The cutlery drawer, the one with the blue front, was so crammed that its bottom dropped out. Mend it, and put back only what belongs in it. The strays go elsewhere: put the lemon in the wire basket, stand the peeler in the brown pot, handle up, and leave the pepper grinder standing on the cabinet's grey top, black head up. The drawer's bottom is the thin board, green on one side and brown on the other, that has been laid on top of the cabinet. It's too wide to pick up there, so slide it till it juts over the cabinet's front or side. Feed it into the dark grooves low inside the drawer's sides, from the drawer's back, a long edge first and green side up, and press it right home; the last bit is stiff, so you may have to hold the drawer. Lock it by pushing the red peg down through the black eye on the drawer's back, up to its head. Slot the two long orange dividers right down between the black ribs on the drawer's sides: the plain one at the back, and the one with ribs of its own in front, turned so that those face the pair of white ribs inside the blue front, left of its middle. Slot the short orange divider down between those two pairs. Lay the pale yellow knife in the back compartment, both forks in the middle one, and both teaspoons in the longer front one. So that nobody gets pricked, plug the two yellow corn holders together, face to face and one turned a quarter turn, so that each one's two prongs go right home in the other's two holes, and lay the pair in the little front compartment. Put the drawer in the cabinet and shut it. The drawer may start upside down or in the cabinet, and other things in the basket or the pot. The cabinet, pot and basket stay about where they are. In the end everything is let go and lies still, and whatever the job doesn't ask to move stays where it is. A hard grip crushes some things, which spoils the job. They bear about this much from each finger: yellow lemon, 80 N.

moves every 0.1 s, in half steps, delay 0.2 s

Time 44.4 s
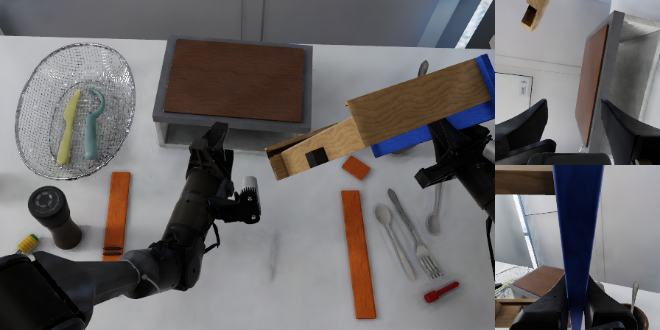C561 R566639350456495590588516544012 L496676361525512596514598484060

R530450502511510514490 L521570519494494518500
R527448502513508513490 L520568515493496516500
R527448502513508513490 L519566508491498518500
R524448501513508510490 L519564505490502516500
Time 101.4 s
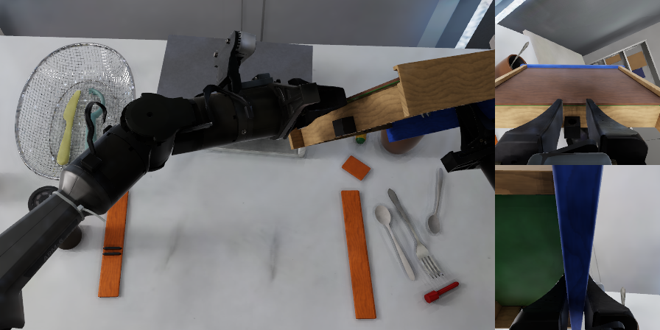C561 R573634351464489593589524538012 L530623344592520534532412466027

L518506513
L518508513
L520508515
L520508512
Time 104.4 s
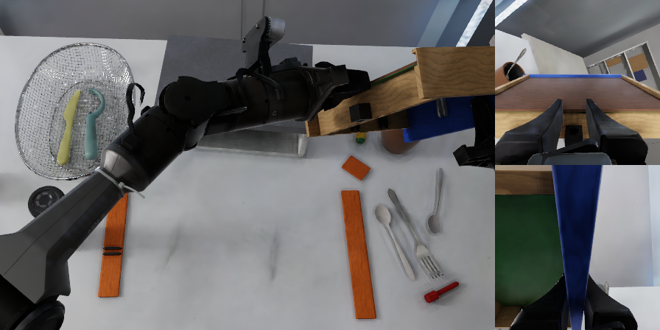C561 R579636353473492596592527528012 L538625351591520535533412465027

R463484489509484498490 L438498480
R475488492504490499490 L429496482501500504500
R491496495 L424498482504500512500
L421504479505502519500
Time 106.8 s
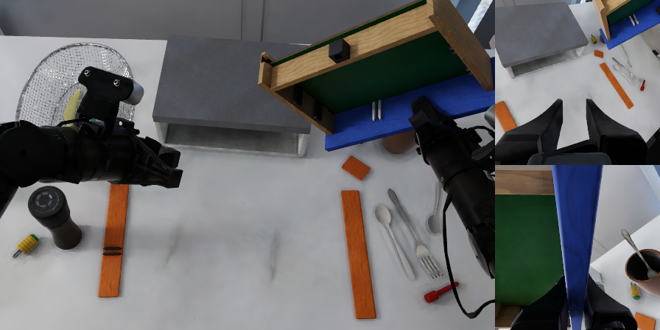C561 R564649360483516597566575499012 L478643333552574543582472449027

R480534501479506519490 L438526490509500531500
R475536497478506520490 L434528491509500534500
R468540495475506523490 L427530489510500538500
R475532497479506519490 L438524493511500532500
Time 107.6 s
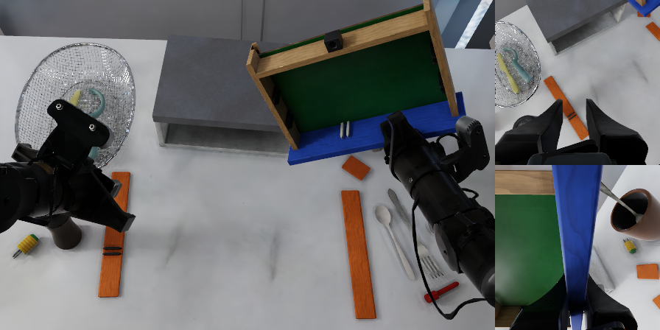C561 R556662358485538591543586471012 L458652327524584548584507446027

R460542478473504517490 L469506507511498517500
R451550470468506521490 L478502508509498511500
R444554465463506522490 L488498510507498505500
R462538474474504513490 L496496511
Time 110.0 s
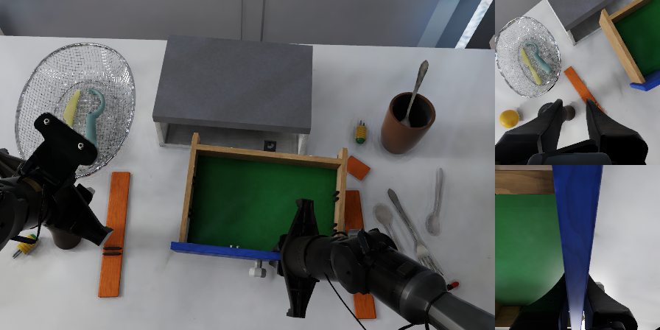C561 R515692317465590527489525404012 L450654327512584553582521447027

R487516449478492498490
R492514455482492497490
R494514461483492495490
R498512466488490494490
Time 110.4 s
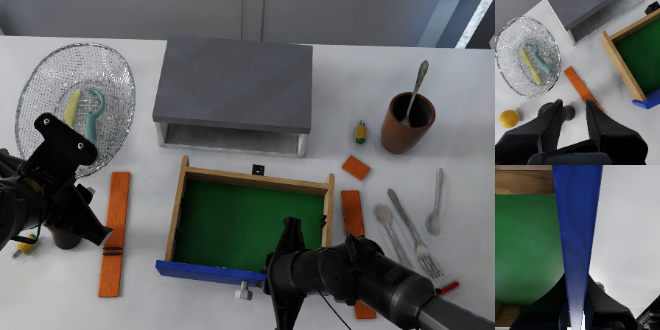C561 R510694309463592516487512402012 L450654327512584553582521447027

R501512469489490493490
R502512470489490493490
R503512472489490493490
R505512471489490493490
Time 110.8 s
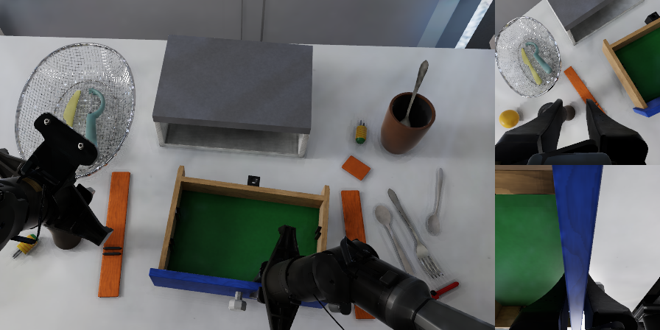C561 R508694305462592511486506401012 L450654327512584553582521447027

R504512473489490493490
R508512478492490493490
R509512482495488494490
R512512486497488493490
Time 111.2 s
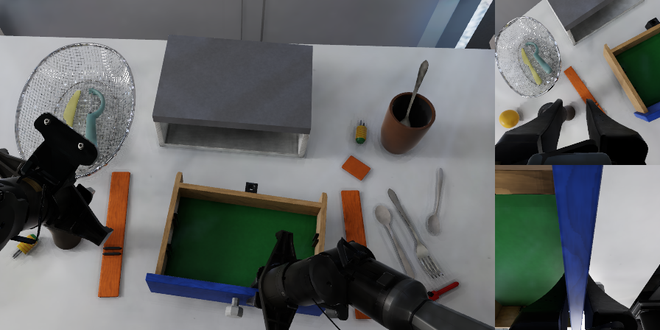C561 R507694303462592508486503401012 L450655327512584553582521447027

R512512486497488493490
R512512486497488493490
R513512487497488493490
R513512487497488493490
R512512486498488491490
R514522486498488491490 L487510500502498496540
R514530486495488491490 L474520500501494492540
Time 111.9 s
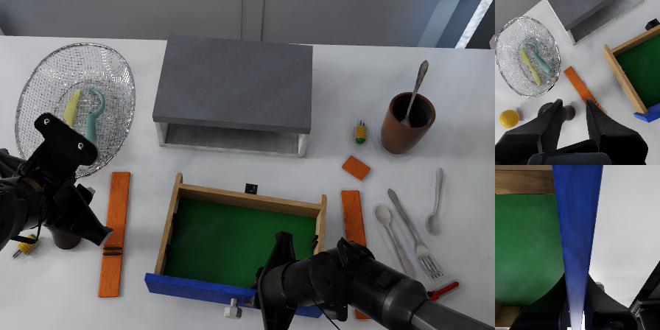C561 R506694303461592507485502401012 L450655327512584553582521447027

R514540486498488491490 L456534499502488483529
R516546487498486491490 L446538500505486478510
R517548486498486491490 L443538499506484475500
R516544485498486491490 L442536501507484474500
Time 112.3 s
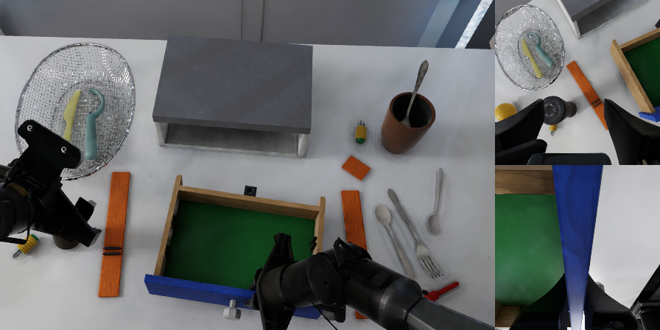C561 R506696303462592507485501401012 L443660327513584553586517452069

R516538485498488491490 L443536502507484474500
R516534485497488493490 L448532503510486477500
R516530485497488493490 L460526504508490481500
R516528485497486493490 L467522503506492485500
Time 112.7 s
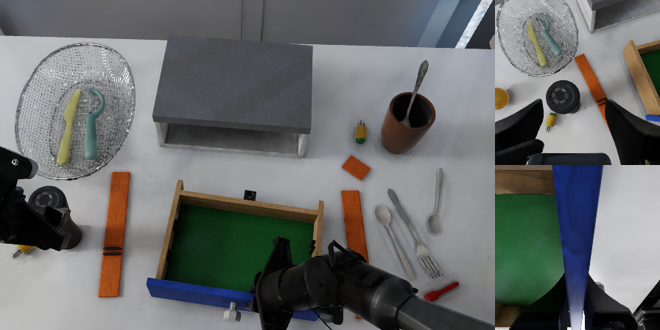C561 R506701303462592507485501401012 L432668327518581556593504463071

R517524483498486491490 L483512504504496489500
R517522483499488493490 L495504504503500495500
R517518483498488491490 L503498503
R517518483497488493490 L504498502
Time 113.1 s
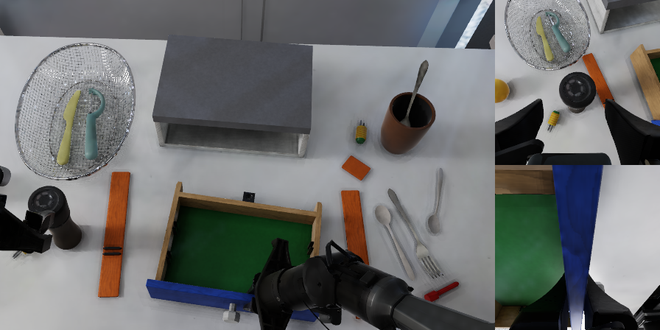C561 R506702303462592507485501401012 L426671327521578559595499468071

R516516482497486493517 L506498501
R516516482497486493517 L506498501
R518518481497486493513 L506498501
R521520475492488491500 L506498501
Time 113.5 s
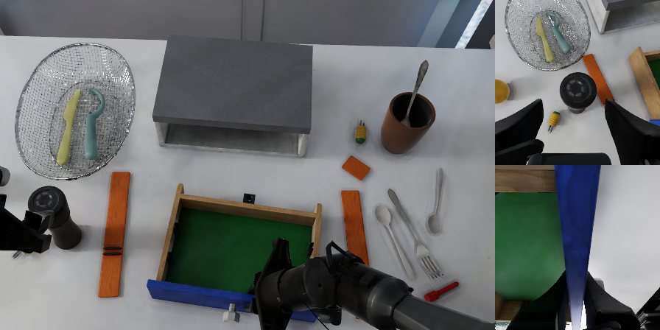C561 R506702304461592508485502401020 L426671327521578559595499468071

R523522471491488489500 L506498501
R523524471491488489500 L507496502
R523524471491488489500 L504496502
R527508470491488489500 L503498500
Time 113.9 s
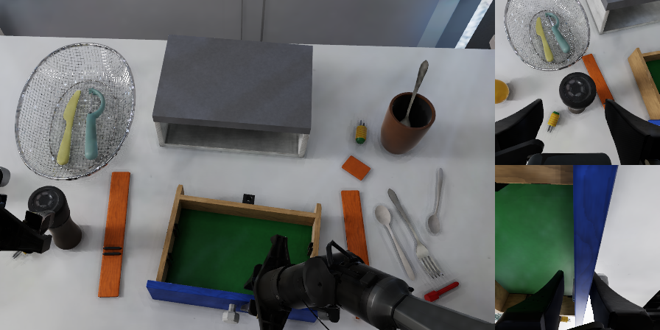C561 R505701305460591510485504401028 L426671327522578559595498468071

R529492469492488491500 L503498500
R536468468494486492500 L503498500
R543452468495484491500
R543466468494484489500
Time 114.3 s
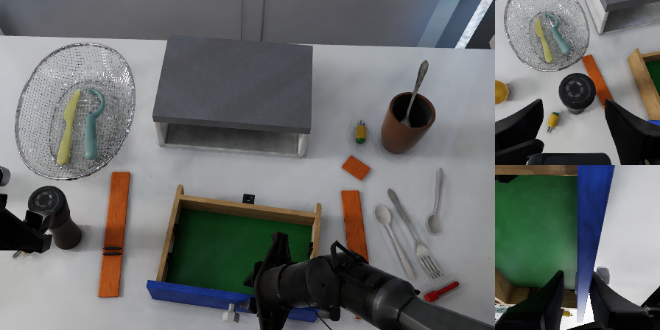C561 R505698305458590512484506401028 L427671327522578559595498468071

R545476469497478484500
R549484471501472482500
R552496476505462478500
R554510477510454474500
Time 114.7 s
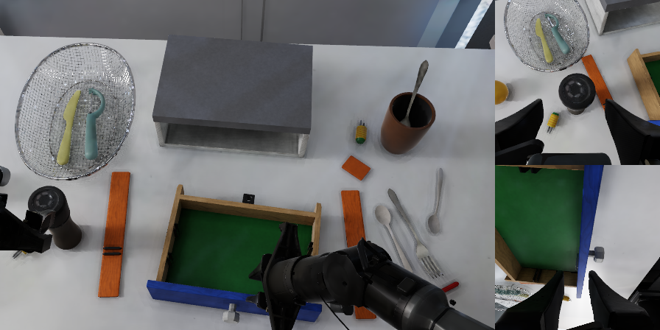C561 R507687305456589514488509401028 L427671327522577559595498468071

R555524479513448472500
R556528481513446469500
R556532481515444467500
R558534479514444466500
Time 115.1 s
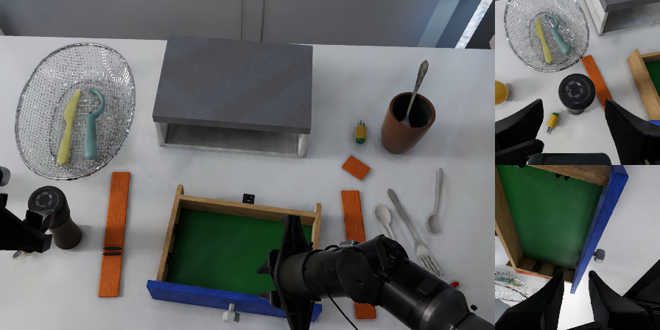C561 R511683305458589516505520402028 L427671327522577559595498467071

R558534479514444466508
R559536478511444466508
R561538480510444464505
R562540478510444464500
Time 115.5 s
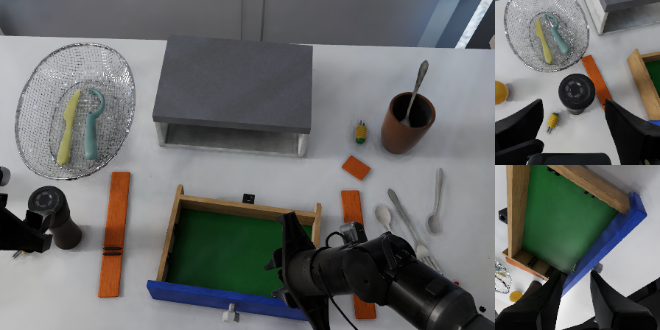C561 R514682307462590520530532410033 L427671327522577559595498467071

R564540477508444463500
R564540477508444463500
R566542473506444462500
R566542473504444461500
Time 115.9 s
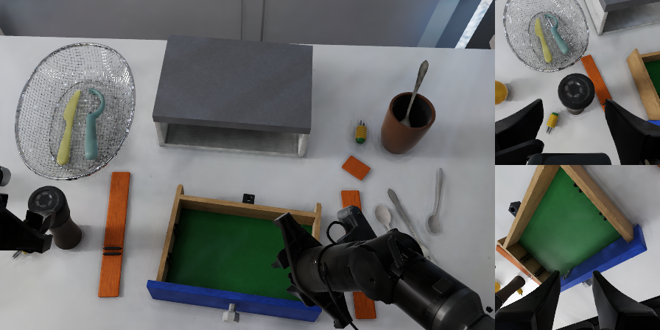C561 R518682308466591523553539425036 L427671327522577559594498467071

R567540475504444461500
R567540475504444461500
R568540473503444459500
R568540473503444459500
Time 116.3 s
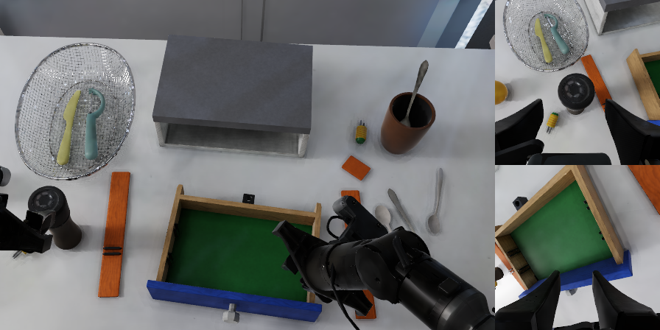C561 R522683309470592525574539445036 L427671327522577559594498467071

R568542473500444459500
R568540473500444459500
R570540472499444457500
R570540472497444458500
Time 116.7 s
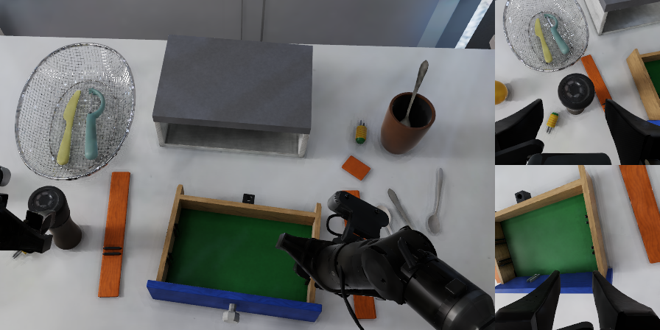C561 R527684309475593527589533468036 L427671327522577559594498467071

R570540472496444457500
R571538471496444457500
R571538471493446457500
R573536472493446457500
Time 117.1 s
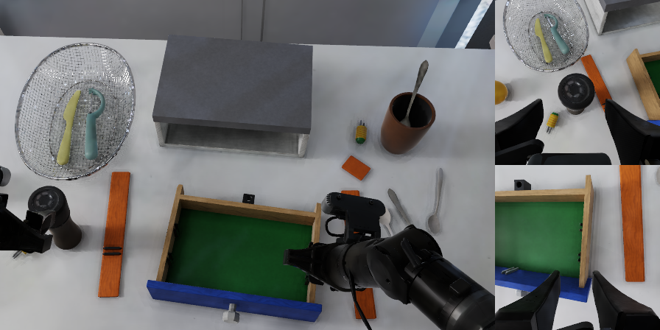C561 R532685310480594528597522494036 L427671327522577559594498467071

R571536471493446457500
R573536470491446456500
R573536470491446456500
R573536470489446455500
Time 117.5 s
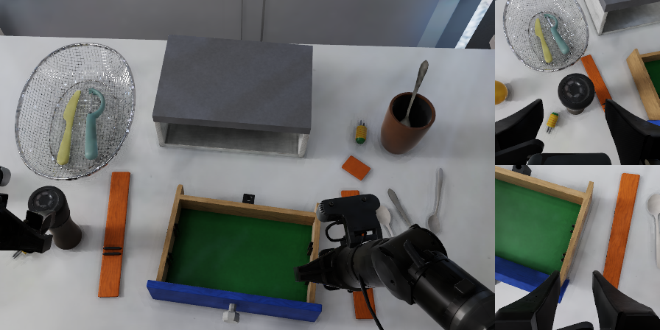C561 R537686310486595529598509520036 L427671327522577559594498467071

R573536470488446456500
R575534468488446456500
R575534468485446456500
R573534467485446456500
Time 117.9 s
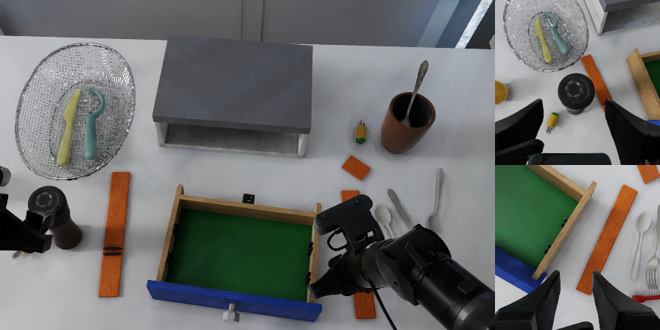C561 R543687310492595529590494544036 L427671327522577559594498467071

R573532467482448455500
R575532466482448455500
R575532466482448455500
R575532466479448455500
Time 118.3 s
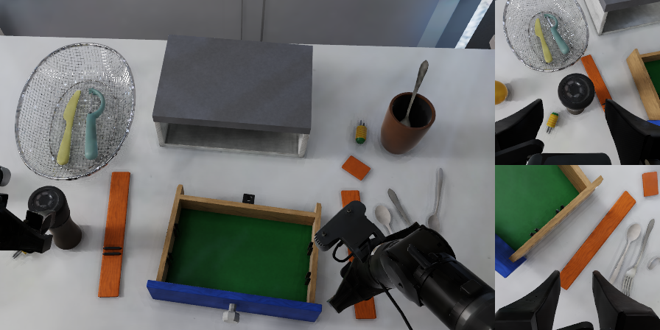C561 R548688310498596529574482565036 L427671327522577559594498467071

R574530464479448455500
R574528464478448456500
R575530463477450455500
R575528463477450455500
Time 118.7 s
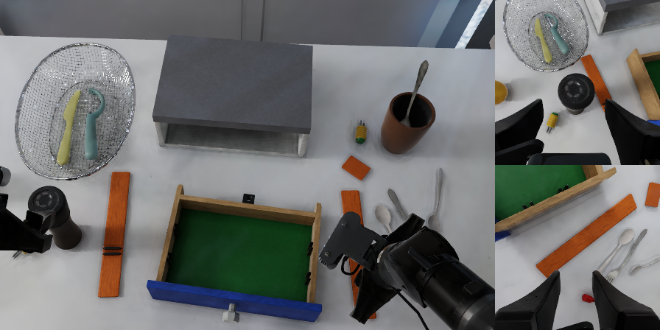C561 R554689310504596529552474581036 L427671327522577559594498467071

R575526463475450456500
R575526463474450454500
R574524461472450456500
R576524460471452454500
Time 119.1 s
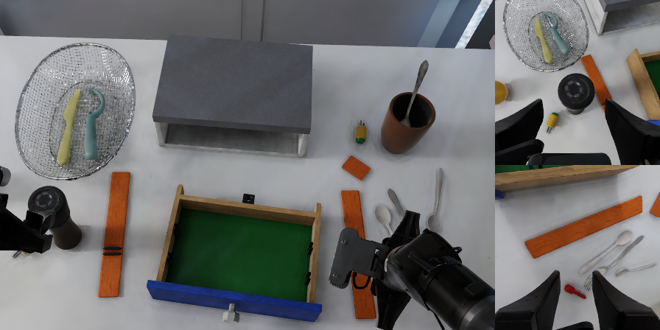C561 R560690310511595528527470592036 L427671327522577559594498467071

R576524460469452455500
R576524460469452455500
R574524458468454457500
R570522459469458458500
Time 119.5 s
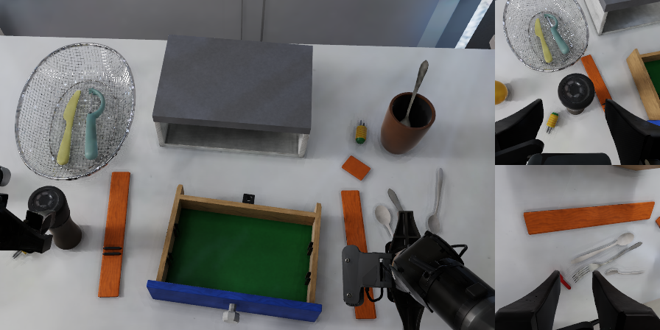C561 R565691310517595527499473596036 L427671327522577559594498467071

R566520460470466463500
R563520460471470464500
R561520458472472466500
R561520458470472465500
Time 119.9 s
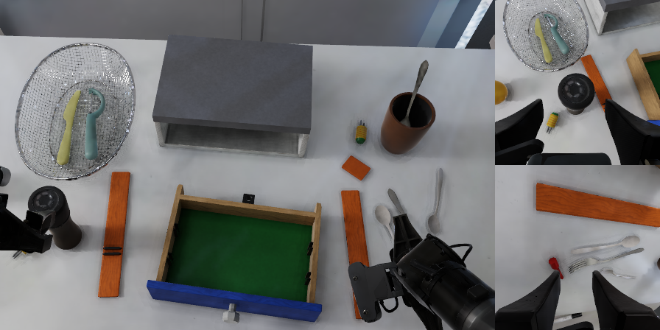C561 R569691309523594526477479595036 L427671327522577559594498467071

R556518461472478468500
R554518462473482470500
R553518460475484472500
R550520460476488473500
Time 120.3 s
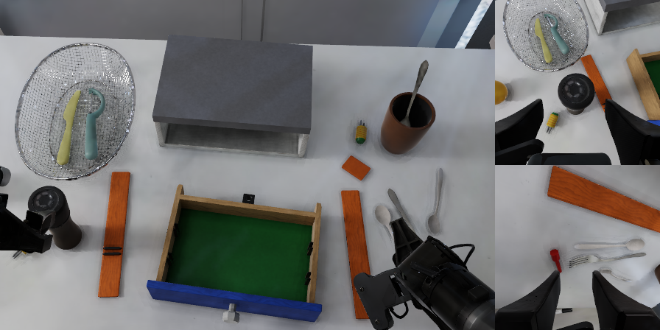C561 R572691309526593525465485592036 L427671327522577559594498467071

R547520460477492475500
R546518461478494476500
R544518462478494479500
R544516462478496479500
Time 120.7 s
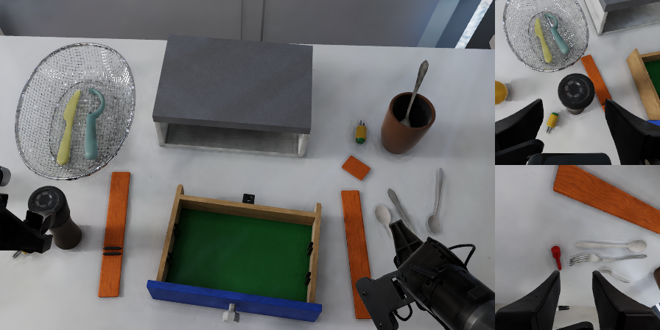C561 R573692309527593525460487591036 L427671327522577559594498467071

R542516463478496479500
R541516462480496478500
R541516462481496479500
R541518462479496481500
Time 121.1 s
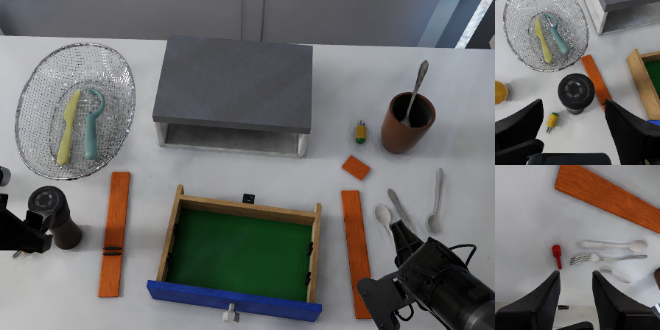C561 R573692309528593525460488591036 L427671327522577559594498467071

R540516463479496481500
R541516465481496479500
R540516463481498479500
R540516463481498479500
R540516463481496479500
R540516463481496479500
R540516463481496479500
R540516463481496479500
R538516464481496479500
R539516466481496479500
R533512471483498483500
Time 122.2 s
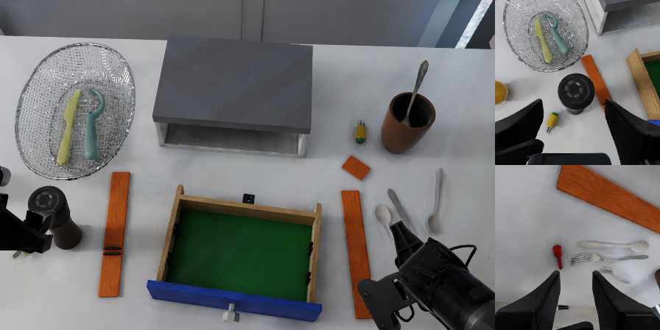C561 R574692308528593524459489591036 L427671327522577559594498467071

R528512475485498484500
R528512475484498487500
R527512476484498487500
R527512476486498486500
R526512474486498486500
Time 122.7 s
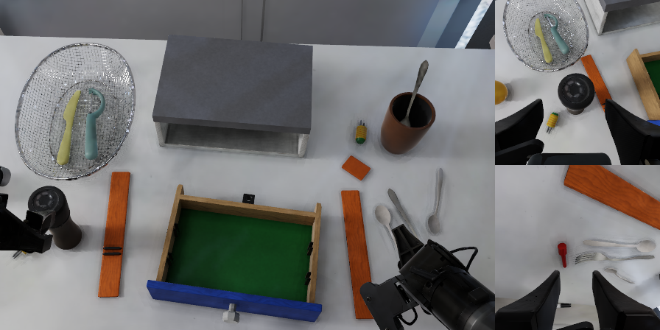C561 R575692307530593523459491591036 L427671327522577559594498467071

R526512474486498486500
R526512474484498487500
R528512475484498487500
R527512476486498486500
R526512474486500486500
R526512474486500486500
R526512474486498486500
R527512476484498487500
R527512476484500487500
R527512476486498486500
R526512474486500486500
R526512474487500487500
R526512474486498486500
R527512476486498486500
R525512477487498487500
R525512477487498487500
R525512477486498486500
R525510477487498487500
R525510477487498487500
R525510477487498487500
R524510476487498487500
R524510476487500487500
R522510480488500489500
R517508483490498490500
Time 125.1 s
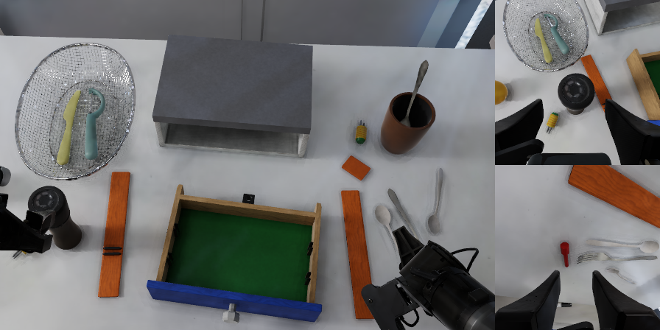C561 R576692306531592522458493591036 L427671327522577559594498467071

R517508483490498490500
R517508483490498490500
R517508483490498490500
R517508483490498490500
R517508483490498490500
R517508483490498490500
R514508486491500492500
R509506492493500495500
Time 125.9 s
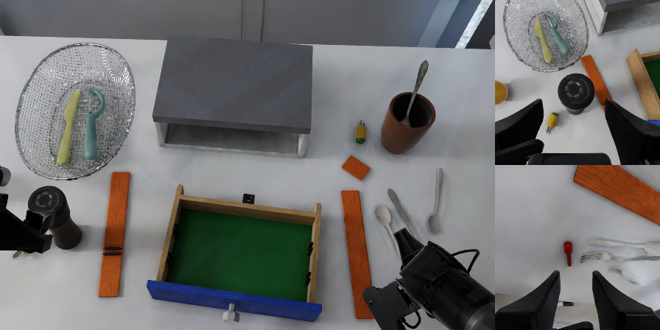C561 R577693305533592520458495591036 L427671327522577559594498467071

R505502496
hold
hold
hold
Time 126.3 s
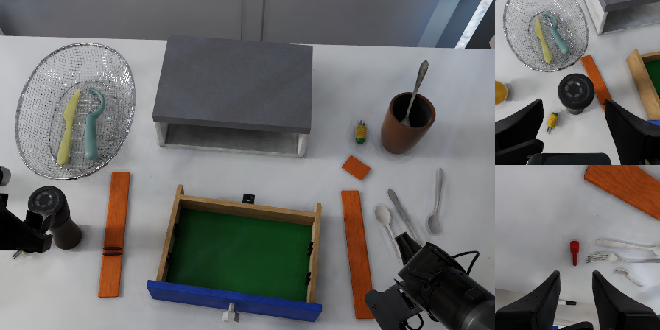C561 R578693304535592518458499591036 L427671327522577559594498467071

R506512501
R508522504
R516546507
R518566513
R521574517
